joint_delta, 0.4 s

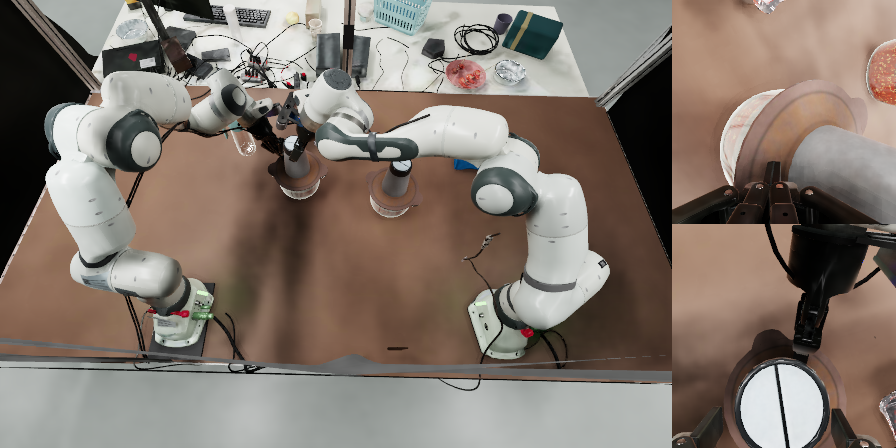R joints 36 43 26 -73 -12 134 -16, 463 164 242, 10 38 -92, 96 -27 0, 88. L joints -8 25 -11 -112 -38 122 35, 509 227 129, -29 -53 -80, -37 -70 61, 0. Camera -202 18 1110, 42 1 -91, 4 -100 1

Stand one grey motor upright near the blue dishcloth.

R509518493517495522514496 L500499500483496514511500
